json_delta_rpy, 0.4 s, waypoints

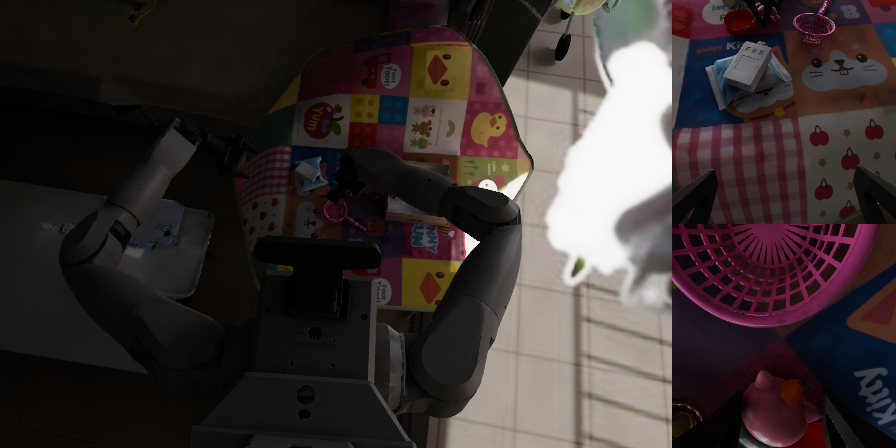R 590 -49 29, 2 1 -100, 60 80 2, 50. L 601 278 148, -10 -76 -65, -99 13 0, 89. Camera -18 -38 1322, 35 2 -94, 6 -100 0

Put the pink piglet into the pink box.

{"right": {"position": {"x": -1.5, "y": -2.2, "z": 6.7}, "rotation": {"roll": -0.2, "pitch": 0.1, "yaw": -0.1}, "grip": 0.09}, "left": {"position": {"x": -0.1, "y": 0.1, "z": -0.2}, "rotation": {"roll": 0.0, "pitch": -0.1, "yaw": 0.0}, "grip": 1.00}}
